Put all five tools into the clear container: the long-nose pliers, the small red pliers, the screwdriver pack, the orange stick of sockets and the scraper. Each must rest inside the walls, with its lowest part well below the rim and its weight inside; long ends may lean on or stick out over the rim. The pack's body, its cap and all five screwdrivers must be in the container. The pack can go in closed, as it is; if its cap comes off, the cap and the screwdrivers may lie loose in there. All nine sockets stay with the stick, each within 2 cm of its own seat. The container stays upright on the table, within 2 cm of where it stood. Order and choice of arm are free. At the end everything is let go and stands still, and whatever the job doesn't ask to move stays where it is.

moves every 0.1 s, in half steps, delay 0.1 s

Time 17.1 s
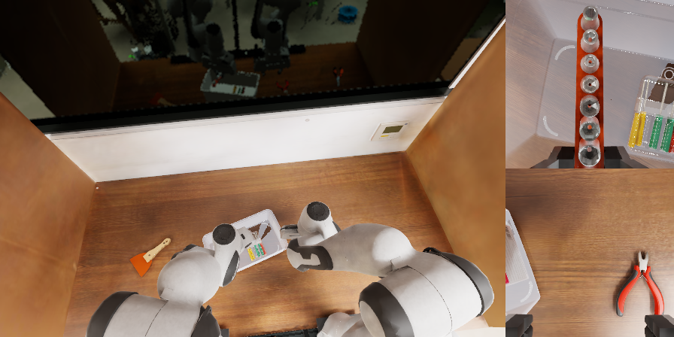C561 R549773325500600500600500503076e572632260 L476776309500600499581500558018e459632247

R554542505500508500500 L513556511502480500490
R552544503500506500500 L510544507500488502490
R538536502 L506530504
R526528504 L504526502
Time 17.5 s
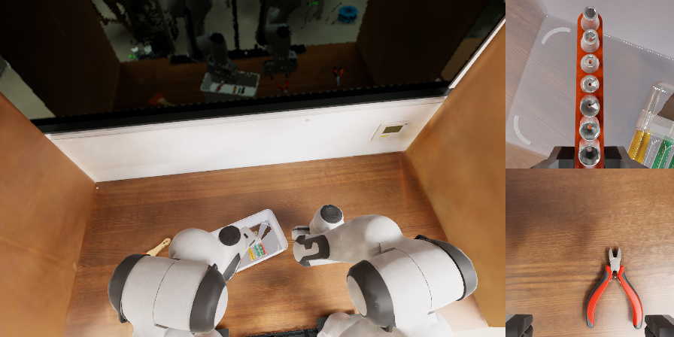C561 R559780325500600500600500499076e569634267 L479786311500600500574500568018e460637263

R514522503 L502528502
R518522503 L500528502
R518524503 L502528502
R514524503 L502526500
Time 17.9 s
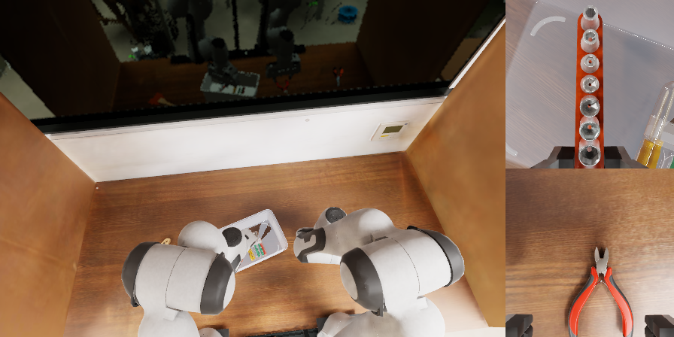C561 R564785325500600500600500498076e568637273 L479792311500600499573501568018e462641270

R506516502 L502516500
R506514502 L502514500
R506514502 L500512502
R510518503 L500516500
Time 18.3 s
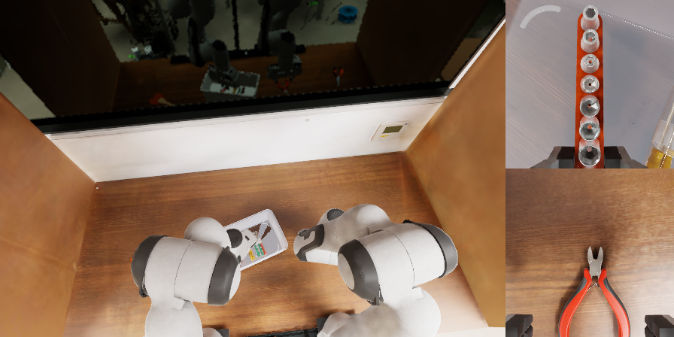C561 R566788325500600500600500499076e568639277 L479796311500600499573501568018e465644275

R504514504 L502510500
R500510504 L502504500
R500512502 L500502500
R506518500 L500504500
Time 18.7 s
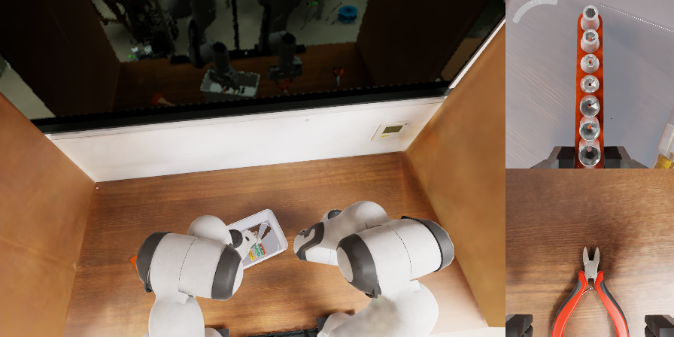C561 R567791325500600500600500499076e568640281 L479799311500600499573501568018e466646277

R504516502
R500508504
R498502504
hold
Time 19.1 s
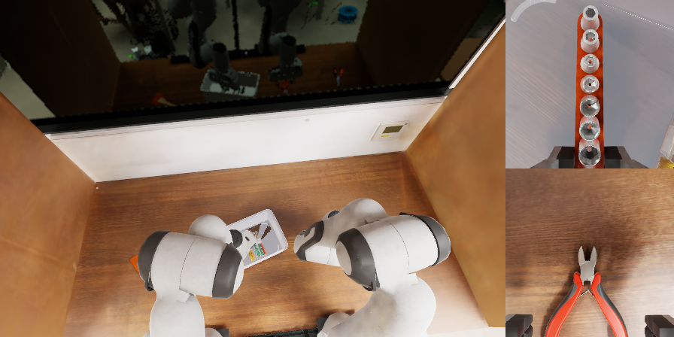C561 R568793325500600500600500499076e569642284 L479799311500600499573501568018e466647278

hold
hold
R498508502
R498514502
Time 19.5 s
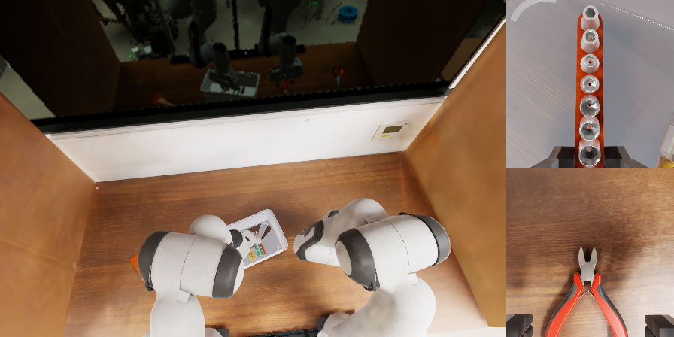C561 R568793325500600500600500498076e569642284 L479799311500600499573501568018e466647278

R500514502
R502512500
R500512500
R500512502
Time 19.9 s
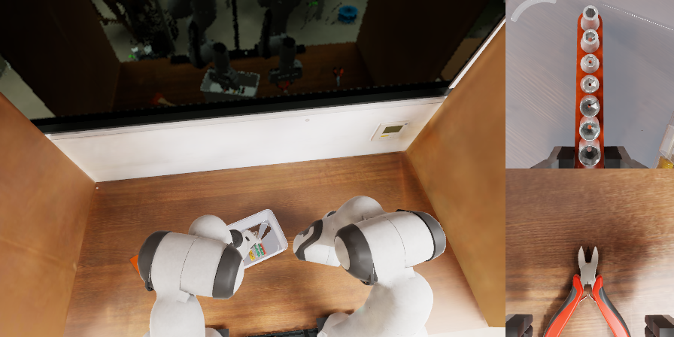C561 R568795325500600499600500498076e569644286 L480799311500600500573501568018e466647278

R500514502
R500514502
R500514500
R502514502
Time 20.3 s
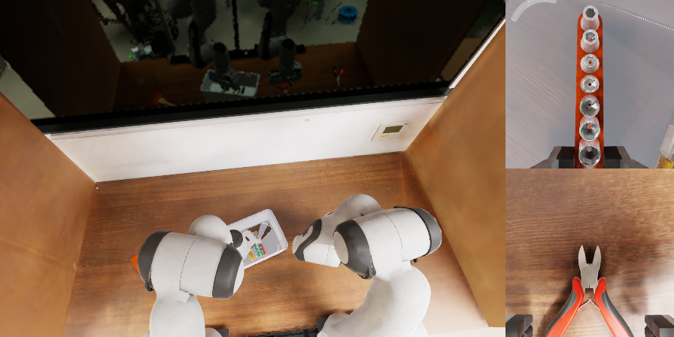C561 R568798325500600499600500498076e569646290 L480799311500600500573501568018e466647277

R500514502
R500508502
hold
hold
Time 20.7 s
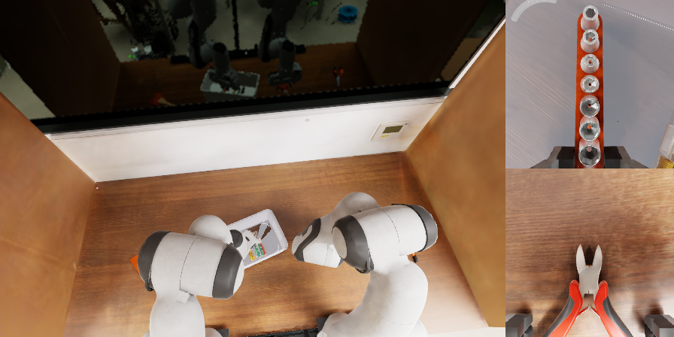C561 R568801325500600499600500498076e569648293 L480799311500600500573501568018e466647277

hold
hold
R500498500500500500460 L500500500500500500526
R500500498500500500460 L500500500500500500526
R500500498500500500460 L500500500500500500524
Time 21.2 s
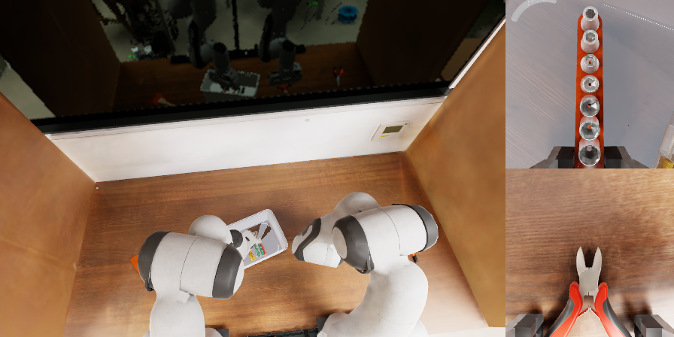C561 R568801325500600500600500498052e569648292 L480799311500600500573501568029e466647277

R500500500500500500460
R500500500500500500460
R500500500500500500460
hold
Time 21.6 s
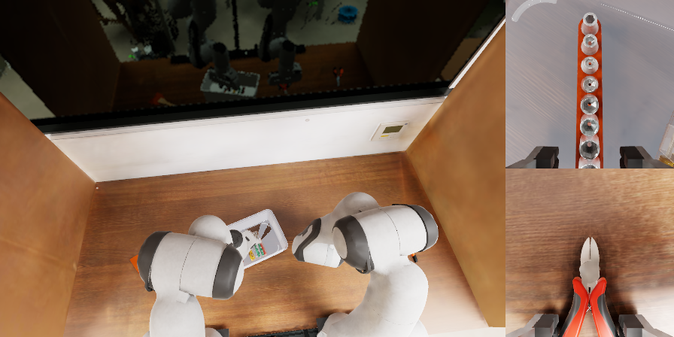C561 R568801325500600500600500498041e569648292 L480799311500600500573501568043e466647277

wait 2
R498478500 L500484500
R498456500 L500466500
R472426498500496500490 L498438500
R448416497500494500490 L494426500
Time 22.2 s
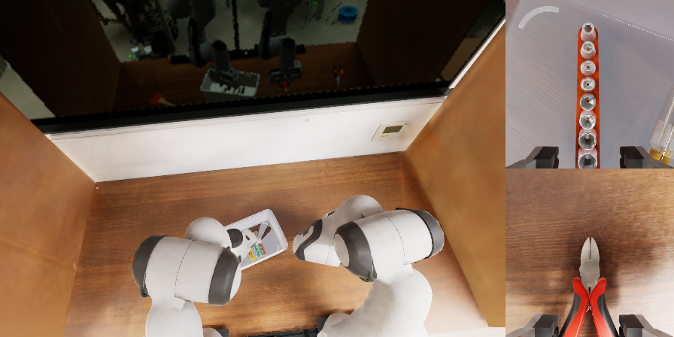C561 R568797326500600500600500498041e569645288 L480796311500600500573500568043e465644275

R420418497500492500490 L482422505498506500500
R416426497498488498490 L471422508498508500500
R420434499498486498490 L457432515498508498500
R422436501500486498490 L451440519498508498500
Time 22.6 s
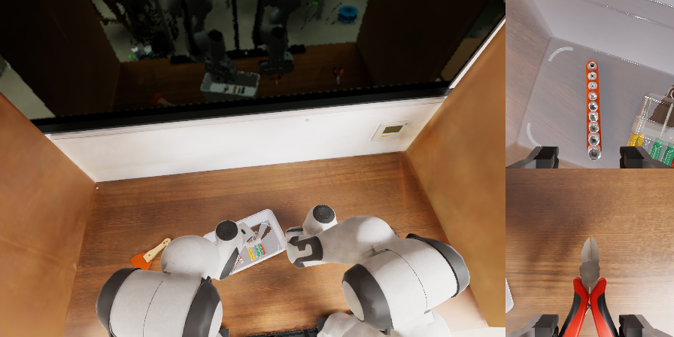C561 R551778325500600500600500507041e567634266 L475779313499600499576501565043e458634255

R442454502500490500490 L457460517498508500500
R464474500498494500490 L465470514498506500500
R488492501 L486488507
R494496502 L494496502
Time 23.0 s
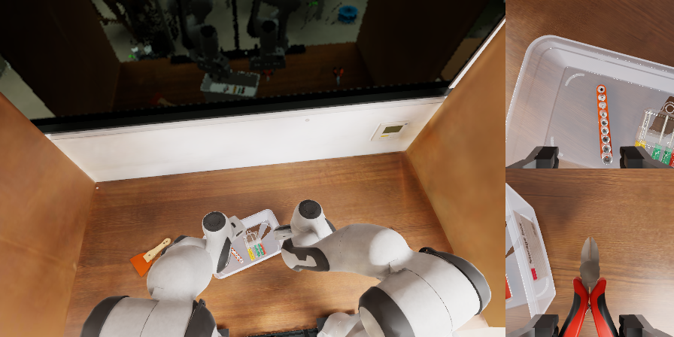C561 R541770325500600500599500514041e571631258 L467770317499600498579501562043e457631245

hold
hold
hold
hold
hold
